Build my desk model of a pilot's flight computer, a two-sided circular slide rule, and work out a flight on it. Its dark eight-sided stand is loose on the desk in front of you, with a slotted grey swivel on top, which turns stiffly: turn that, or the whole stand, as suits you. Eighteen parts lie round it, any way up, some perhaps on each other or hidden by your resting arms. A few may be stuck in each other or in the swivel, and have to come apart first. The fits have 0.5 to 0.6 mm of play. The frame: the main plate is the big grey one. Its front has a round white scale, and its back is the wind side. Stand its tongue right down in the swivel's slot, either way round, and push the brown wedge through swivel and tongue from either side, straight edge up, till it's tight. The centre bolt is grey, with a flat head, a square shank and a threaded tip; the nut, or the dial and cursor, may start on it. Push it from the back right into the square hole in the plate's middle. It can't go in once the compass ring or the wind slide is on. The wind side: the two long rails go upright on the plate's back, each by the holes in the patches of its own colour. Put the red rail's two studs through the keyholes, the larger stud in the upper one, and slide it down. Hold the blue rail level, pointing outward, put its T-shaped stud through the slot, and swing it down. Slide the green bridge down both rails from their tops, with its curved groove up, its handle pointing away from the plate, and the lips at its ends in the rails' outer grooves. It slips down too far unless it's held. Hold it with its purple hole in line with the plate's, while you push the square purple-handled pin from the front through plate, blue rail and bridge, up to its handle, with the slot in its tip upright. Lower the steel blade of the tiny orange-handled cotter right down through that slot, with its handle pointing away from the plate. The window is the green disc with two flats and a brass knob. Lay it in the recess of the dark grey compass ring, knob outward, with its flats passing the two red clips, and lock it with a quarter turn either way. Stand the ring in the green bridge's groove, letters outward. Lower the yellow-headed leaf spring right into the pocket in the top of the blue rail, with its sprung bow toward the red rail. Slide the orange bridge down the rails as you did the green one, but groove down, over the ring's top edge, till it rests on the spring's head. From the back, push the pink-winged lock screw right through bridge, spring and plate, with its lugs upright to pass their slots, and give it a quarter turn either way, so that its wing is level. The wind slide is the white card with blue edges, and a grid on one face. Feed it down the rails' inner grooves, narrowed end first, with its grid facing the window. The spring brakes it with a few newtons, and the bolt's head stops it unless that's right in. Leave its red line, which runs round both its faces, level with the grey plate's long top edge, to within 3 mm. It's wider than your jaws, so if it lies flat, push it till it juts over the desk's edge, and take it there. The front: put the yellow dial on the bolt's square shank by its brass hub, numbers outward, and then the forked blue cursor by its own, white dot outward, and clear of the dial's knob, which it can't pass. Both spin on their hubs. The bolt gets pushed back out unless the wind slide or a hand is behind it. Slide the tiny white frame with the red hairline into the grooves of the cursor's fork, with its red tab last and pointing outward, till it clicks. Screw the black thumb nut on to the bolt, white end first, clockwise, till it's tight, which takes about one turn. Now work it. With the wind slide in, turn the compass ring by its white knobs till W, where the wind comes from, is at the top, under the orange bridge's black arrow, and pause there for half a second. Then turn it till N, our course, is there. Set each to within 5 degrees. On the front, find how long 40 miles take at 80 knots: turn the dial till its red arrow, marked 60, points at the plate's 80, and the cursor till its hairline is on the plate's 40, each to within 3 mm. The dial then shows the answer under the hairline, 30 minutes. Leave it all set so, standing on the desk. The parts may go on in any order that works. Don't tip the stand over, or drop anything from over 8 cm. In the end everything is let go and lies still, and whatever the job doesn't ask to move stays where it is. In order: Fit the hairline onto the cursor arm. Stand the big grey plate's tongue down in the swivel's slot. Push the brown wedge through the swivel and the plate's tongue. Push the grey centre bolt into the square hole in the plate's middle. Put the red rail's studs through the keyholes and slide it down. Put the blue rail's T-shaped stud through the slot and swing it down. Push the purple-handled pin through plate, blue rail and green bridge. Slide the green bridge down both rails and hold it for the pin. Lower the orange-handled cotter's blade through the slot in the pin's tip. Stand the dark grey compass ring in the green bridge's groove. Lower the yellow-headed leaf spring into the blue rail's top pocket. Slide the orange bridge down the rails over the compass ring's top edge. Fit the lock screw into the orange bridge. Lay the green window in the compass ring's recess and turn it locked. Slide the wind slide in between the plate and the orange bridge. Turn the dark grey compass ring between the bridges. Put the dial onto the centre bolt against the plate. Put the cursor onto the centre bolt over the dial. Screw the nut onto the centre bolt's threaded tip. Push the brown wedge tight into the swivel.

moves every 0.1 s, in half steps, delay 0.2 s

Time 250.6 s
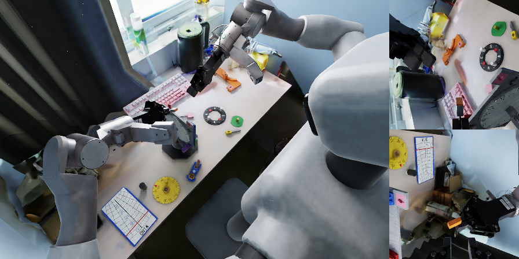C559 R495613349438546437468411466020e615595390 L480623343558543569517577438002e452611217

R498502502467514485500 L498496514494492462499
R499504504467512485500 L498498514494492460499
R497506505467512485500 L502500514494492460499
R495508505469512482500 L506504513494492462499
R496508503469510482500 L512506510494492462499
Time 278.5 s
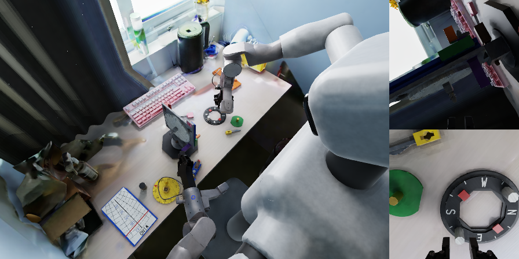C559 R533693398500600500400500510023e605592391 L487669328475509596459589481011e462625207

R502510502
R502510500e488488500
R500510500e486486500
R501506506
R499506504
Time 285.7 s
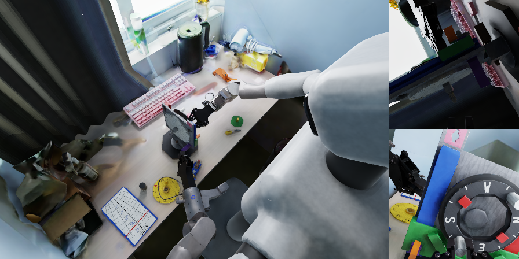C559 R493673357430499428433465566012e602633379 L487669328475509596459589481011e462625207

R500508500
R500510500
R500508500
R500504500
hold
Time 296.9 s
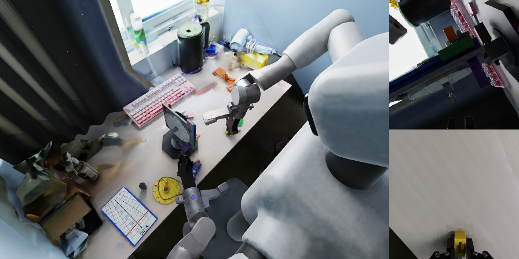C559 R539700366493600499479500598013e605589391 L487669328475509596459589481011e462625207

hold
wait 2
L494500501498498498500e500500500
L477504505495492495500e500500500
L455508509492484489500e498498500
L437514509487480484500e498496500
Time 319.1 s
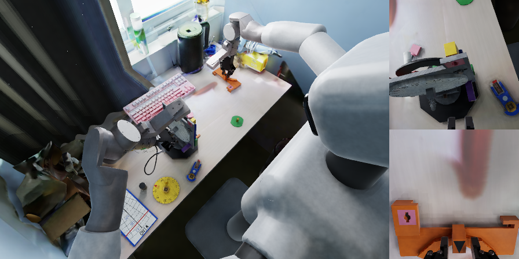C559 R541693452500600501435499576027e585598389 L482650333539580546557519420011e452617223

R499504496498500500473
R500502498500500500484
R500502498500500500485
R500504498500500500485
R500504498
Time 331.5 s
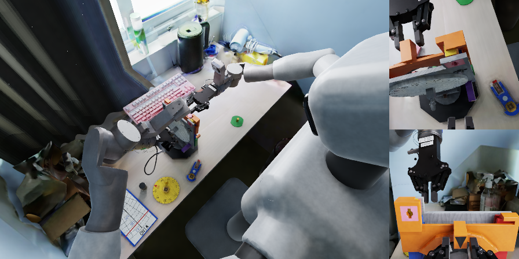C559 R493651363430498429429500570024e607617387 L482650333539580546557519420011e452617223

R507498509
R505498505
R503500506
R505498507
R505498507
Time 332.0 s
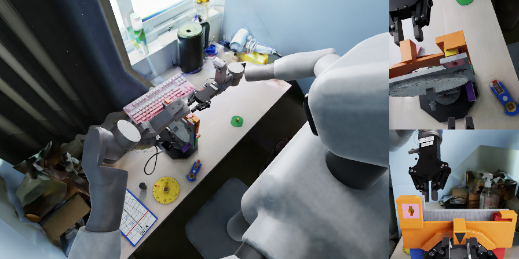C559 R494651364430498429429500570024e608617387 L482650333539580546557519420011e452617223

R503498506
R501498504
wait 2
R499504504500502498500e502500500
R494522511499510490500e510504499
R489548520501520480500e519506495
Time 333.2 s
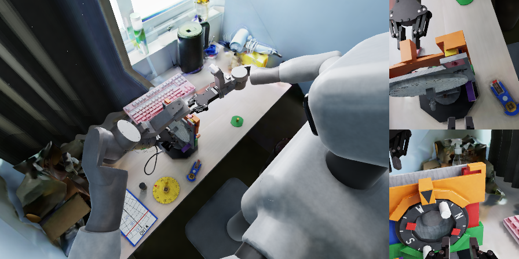C559 R492668374417518448449510585024e614619385 L482650333539580546557519420011e452617223

R533590560520534471500e535506489
R536572555521528477500e531502489
R532552542518520483500e523500493
R520530525511512490500e516500496
R509510507503504495500e508500497
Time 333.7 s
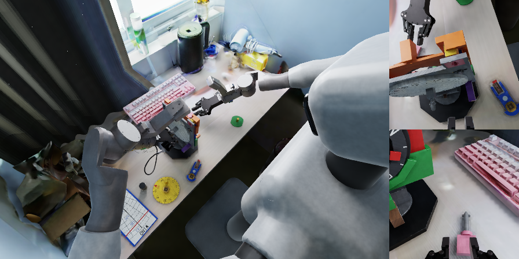C559 R498692390414547480479503598024e622620383 L482650333539580546557519420011e452617223

hold
hold
hold
hold
hold
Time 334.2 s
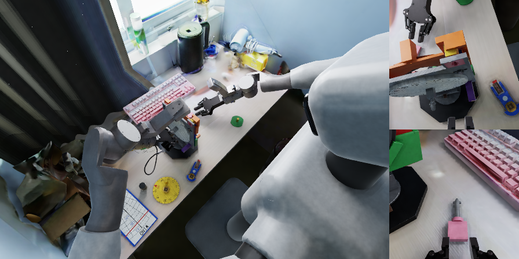C559 R500694392415550485482500598024e624620382 L482650333539580546557519420011e452617223

hold
R500500500500500500516
R500500500500500500516
R500500500500500500511
hold
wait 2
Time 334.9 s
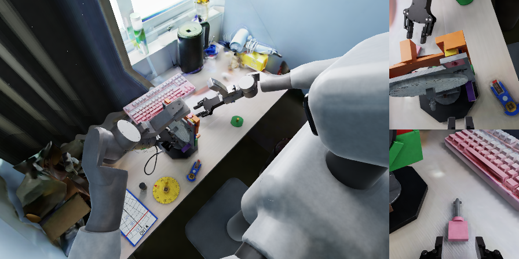C559 R500694392415550485482500598039e624620382 L482650333539580546557519420011e452617223

hold
R494504499
R488506498
R490506499
R492506499
R490506499
R488506498
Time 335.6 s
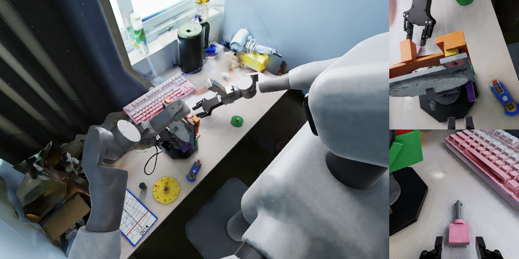C559 R499695391415550484482500598039e622621382 L482650333539580546557519420011e452617223

R490508499
R492506499
R492506499
R492506499
R494506501
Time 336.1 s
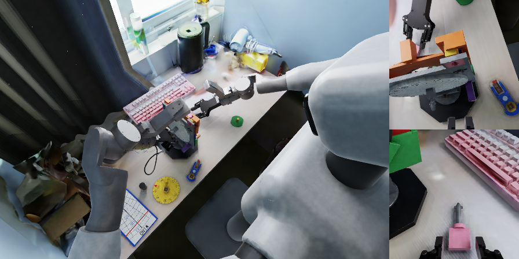C559 R496696391415550484482500598039e620623382 L482650333539580546557519420011e452617223

R494506501
R494506499
R492504499
R492506499
R492506499
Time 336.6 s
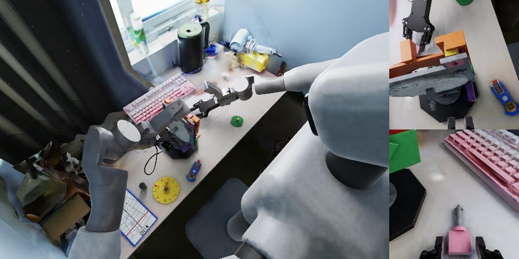C559 R495697391415550484482500598039e619623382 L482650333539580546557519420011e452617223

R494504499
R494504501
R492506501
R494504501
R498502500500502500460
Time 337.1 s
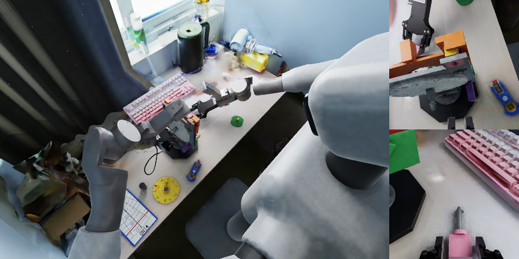C559 R493698390415550484482500598039e617624382 L482650333539580546557519420011e452617223

R498502502500502500460
R500502498500500500473
R500500498500500500473
R500500498500500500473
hold
hold
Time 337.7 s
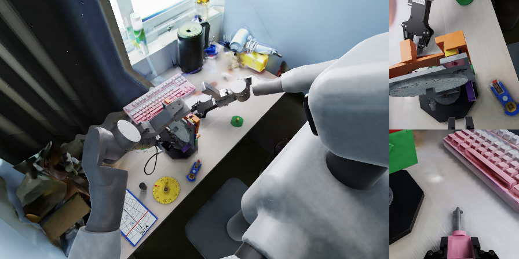C559 R493698390415550485483500599027e617625382 L482650333539580546557519420011e453618223

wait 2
L505502507505500495500e504508497
L518508526516504487500e511528494
L530514542527506476500e523548491
L535514545533502467500e532558485
L524510539532496469500e534556481
L511508523521494477500e526538486
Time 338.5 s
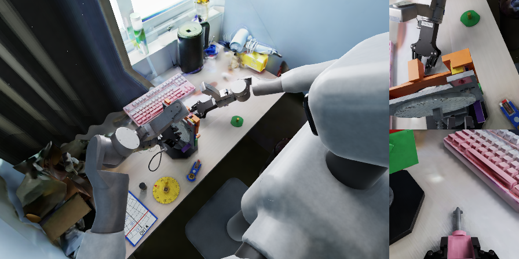C559 R493698390415550485483500599027e617625382 L487650340549567557557524422011e455623222

L505504507508498489500e511516494
hold
hold
hold
hold
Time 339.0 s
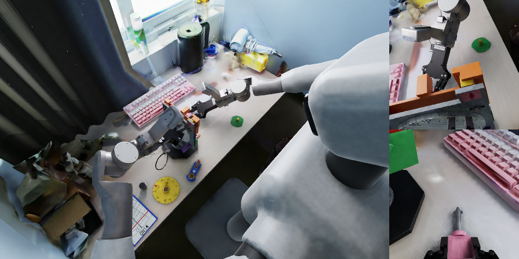C559 R493698390415550485483500599027e617625382 L489651344555552565562526426011e459630219

L503500504500500500488
L505500507500500500488
L507500509
L507502509
L507502509
L505502505
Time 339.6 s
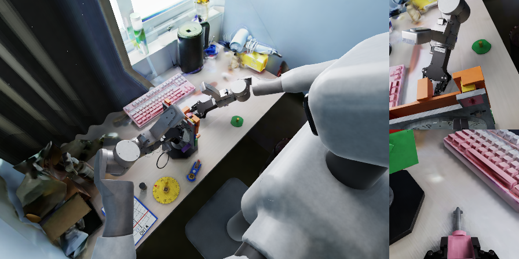C559 R493698390415550485483500599027e617625382 L490651345556552565562526426000e460631221

L503502504
hold
hold
hold
hold
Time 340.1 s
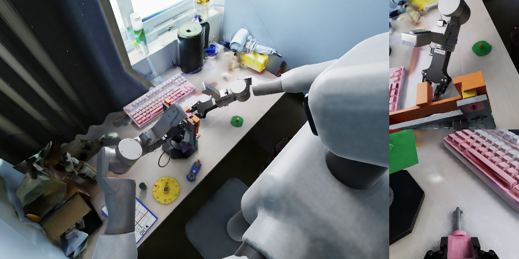C559 R493698390415550485483500599027e617625382 L491651346556552565562526426000e460631222

R500494500
R500486500
R498480502
R497474505
R497482505
R496490503
R496494503
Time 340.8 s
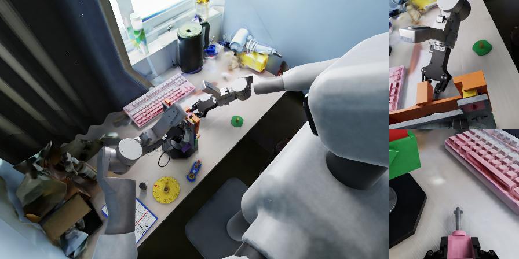C559 R493696390415550485483500599027e618623383 L491651346555552565562526426000e460631222

R496494503
R496496503
R496496503
R498496502
R498496502
R496496503
R496496503
R496496503
R496496503
R496496503
R500496502502498500490e502498502
R508496501510498499490e510494501
R519494503520496499490e520488501
R528490500528494500490e530482500
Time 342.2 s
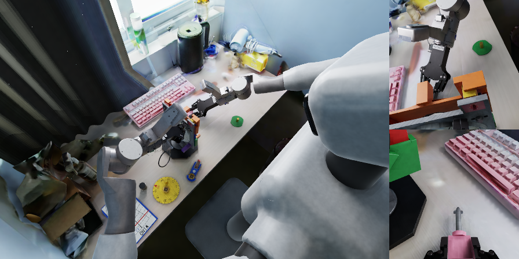C559 R493695390415551485482498598027e619623383 L491651346555552565562526426000e460631222

R536484499535492501490e538478498
R540474494539490502490e546472495
R541464492543488504490e549468493
R540452484546486507490e551466490
R535440477548486511490e553464488
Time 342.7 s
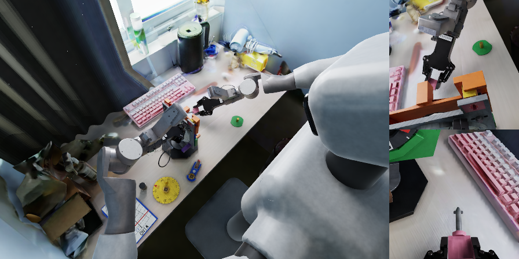C559 R502689391415552497475464590027e629616382 L491651346555552565562526426000e460631222

R533428465547486515490e552462484
R530418455545484518490e552460482
R527414448543482520490e548460481
R524412442537482521490e543462479
R523414436533484521490e539464480
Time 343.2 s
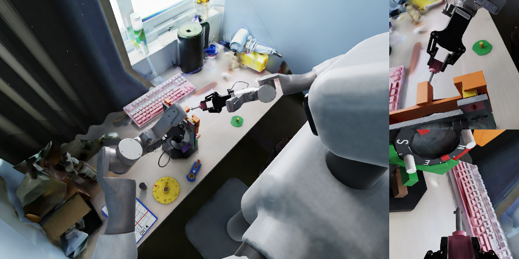C559 R508671384408539506473428564027e640608379 L491651346555552565562526426000e460631222

R519420439527486520490e534468481
R516434443520488515490e526474484
R514450458516490512490e520480487
R508470473509494509490e511488492
R504490489e506494497
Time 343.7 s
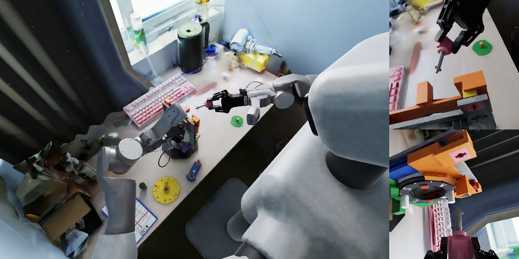C559 R513649369402521501481409537027e648600374 L491651346555552565562526426000e460631222

R503498495
hold
hold
hold
R498494498505498503490e498502502
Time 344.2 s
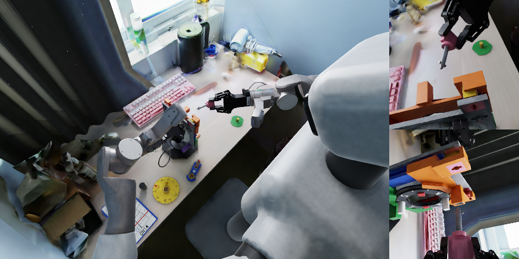C559 R513648368402519500482408536027e649599374 L491651346555552565562526426000e460631222

R489484494516490514490e491510505
R484478484528478524490e482520513
R488484473534470527490e476526516
R495496464534468525490e476526514
R501506464527470520490e476524514
R504512473514480512490e483516509
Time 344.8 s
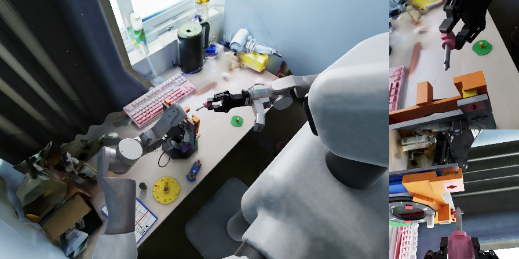C559 R511643363401502485496401512027e646602376 L491651346555552565562526426000e460631222

R501508492505492503490e492508503
hold
hold
hold
hold
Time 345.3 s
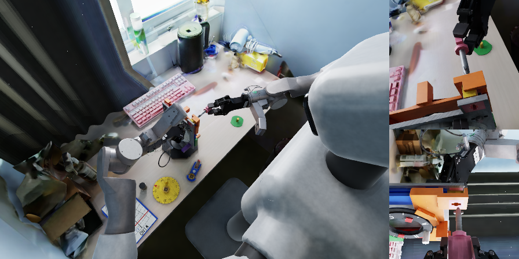C559 R511644358404497473503400502027e643605377 L491651346555552565562526426000e460631222

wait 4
R498500498
R495500497
R493500495
R493498495
R495498497
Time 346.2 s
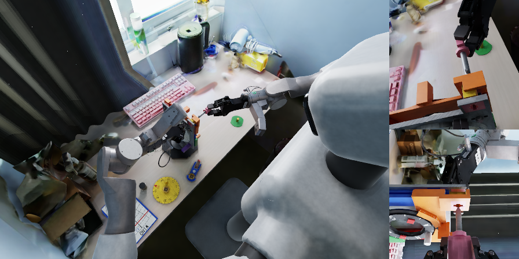C559 R511645358404497472502400502027e643606377 L491651346555552565562526426000e460631222

R495498495
R495498495
R495496493
R495496495
R495498493
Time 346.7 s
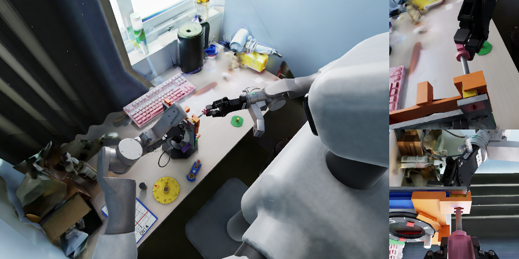C559 R510645357404497473502400502027e642607378 L491651346555552565562526426000e460631222

R493498493
R493498493
R495498497
R497498496
R497498496
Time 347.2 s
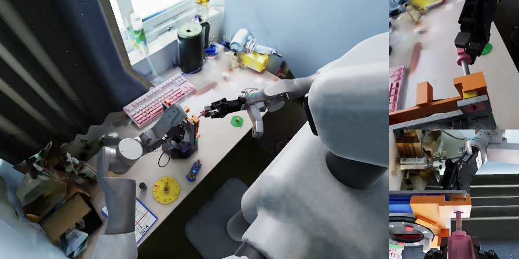C559 R508644355404497472502400502027e641607378 L491651346555552565562526426000e460631222

hold
hold
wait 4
R497500496
R495500495
R493500493
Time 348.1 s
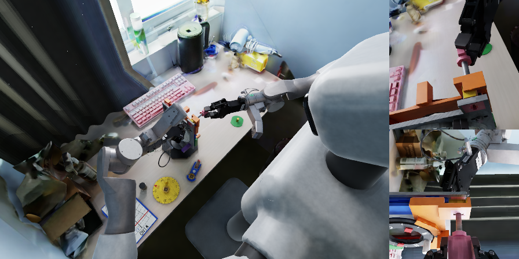C559 R508644355404497473502400502027e641608378 L491651346555552565562526426000e460631222

R493500491
R493500491
R493500493500502500490
R493500493
R495500493
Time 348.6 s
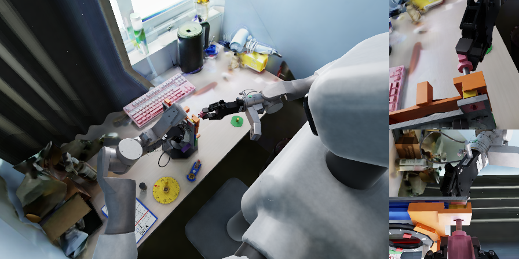C559 R506644353404497473502400502027e640609379 L491651346555552565562526426000e460631222

R495500493
R495500495
R495500495
R493500495
R495500495
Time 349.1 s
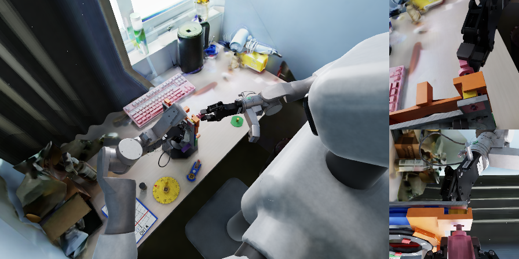C559 R505644351404497474502400502027e639610379 L491651346555552565562526426000e460631222

R495500495
R495500495
R495500495
R495500497
R497500496
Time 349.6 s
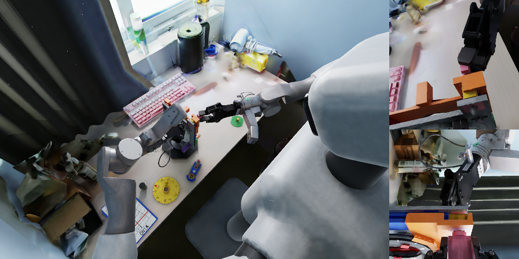C559 R503644350404497474502400502027e638611379 L491651346555552565562526426000e460631222

R497500496
hold
hold
hold
hold
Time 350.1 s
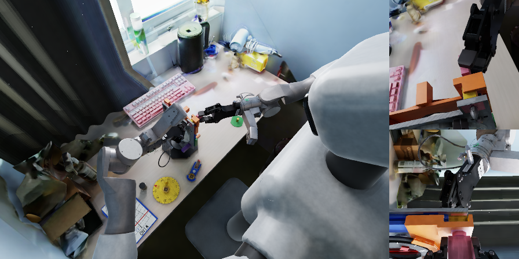C559 R503644350404497474502400502027e638611380 L491651346555552565562526426000e460631222

R500500500500498498490
R500500500497496496490
R500500500490498485490
R500500500481498479490
R502500500478498475490
R500500500476498473490
R500498500476498473490
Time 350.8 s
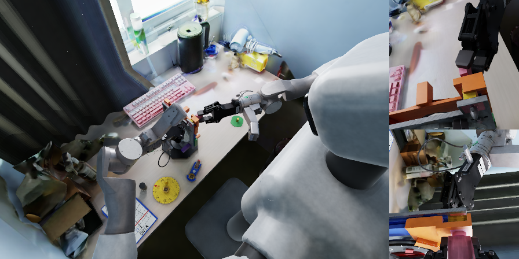C559 R502644350404505472491401513027e639609380 L491651346555552565562526426000e460631222

R502500500476498473490
R502500500476498473490
R502500500478498473490
R500500500478498473490
R500500502476500473490
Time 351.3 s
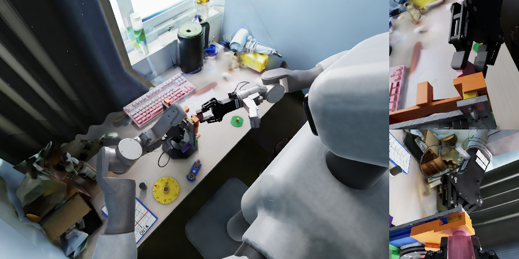C559 R502644350408522468467413536027e640606380 L491651346555552565562526426000e460631222

R500498502476500475490
R498498502476498475490
R498498502476498473490
R497498505476500473490
R497498505476500475490
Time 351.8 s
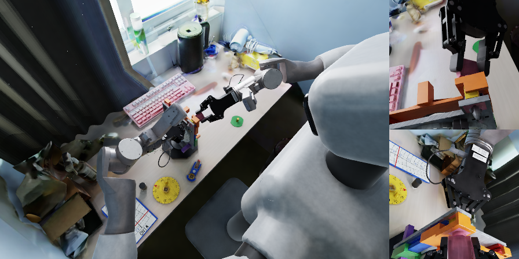C559 R503644349415535460447435555027e638605381 L491652346555552565562526426000e460631222

R497498505476498475490
R499500504476498475490
R497500505476500475490
R497500505476500473490
R496498503476500473490
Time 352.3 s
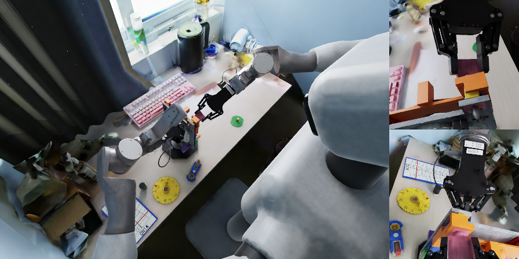C559 R503644349426544450434465566027e632605384 L491652346555552565562526426000e460631222

R497500505476500475490
R497500505478500477490
R497500505485500484490
R497500505490500489490
R496500503495500495490
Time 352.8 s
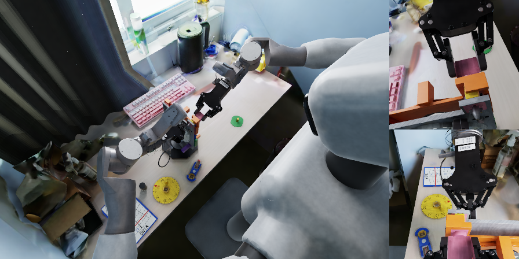C559 R503644349437548439429495570027e626606386 L491652346555552565562526426000e460631222

hold
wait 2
L497498496
L495498493
R498500502500500500514 L490498487500500500526
R499502504500500500508 L485498484498498500526
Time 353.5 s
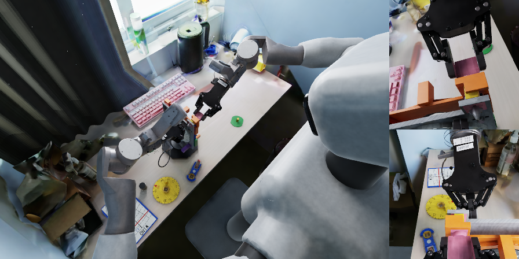C559 R502644349439548437429500570027e624606387 L491651346555552565562527426000e460631221

R501500504500502500506 L482498485498498500519
R501500504 L482500487
L482500487
R501500504 L484502488
R501498504 L484500490
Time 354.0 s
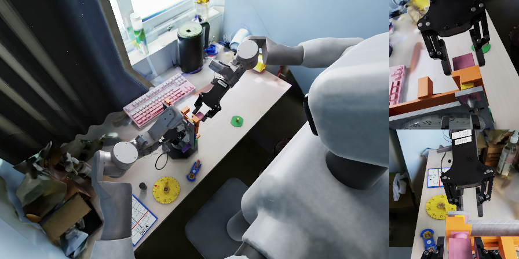C559 R502644349439548437429501570035e624606387 L489650343556551565562527426025e459630219

R501496504 L486500490
R501496504 L486500490
R501494504 L486502490
R501494504 L489502492
R501492504 L491502493
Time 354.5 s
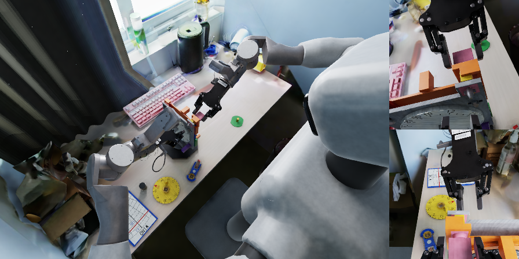C559 R502644349438548437429501570035e624606387 L487649342556551565562527426025e459628217

R501490504 L493502495
R501488504 L493502497
R501488504 L493502497
R501490504 L493502497
R501490504 L493502497
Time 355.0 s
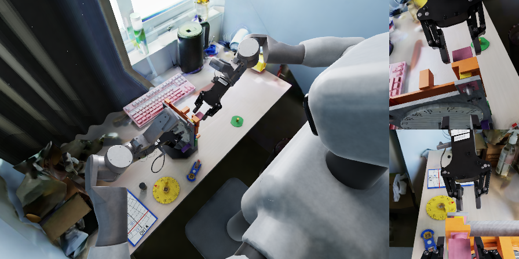C559 R503642350438548437429501570035e624606387 L487649341556551565562526426025e459628216

R501492504 L493502497
R501492504 L496502499
R501490504 L496502499e495490497
R501490504 Le495490497
R500494502 L496502501
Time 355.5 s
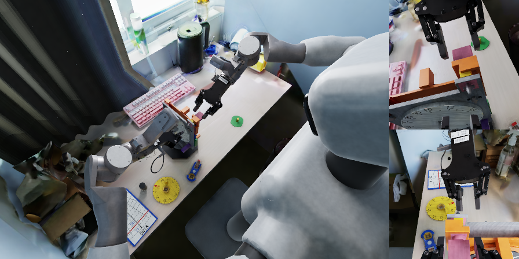C559 R503640350438548437429501570035e624605387 L486649341555552565562526426025e459628216

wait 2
R501498504
R501498504
hold
R515492518505502493500e506486501
R544480550513506478500e522462499
R551472557513508476500e526458496
R523476535508506489500e514476498
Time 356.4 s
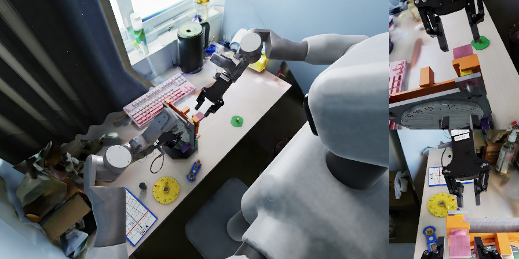C559 R508639354442555440430505571035e626603387 L486649341555552565562526426025e459627216

R505492509
hold
hold
hold
R502512502502500498500e498500500
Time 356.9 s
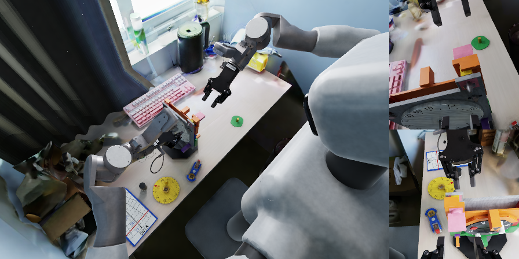C559 R511636358443560444432506574035e628599386 L486649341555552565562526426025e459627216

R507544507504506487500e496498503
R518584513510512472500e492492503
R535618521518514461500e489488506
R555636530526516454500e487486506
R577642541529518451500e487484506
R594636551535516450500e487482506
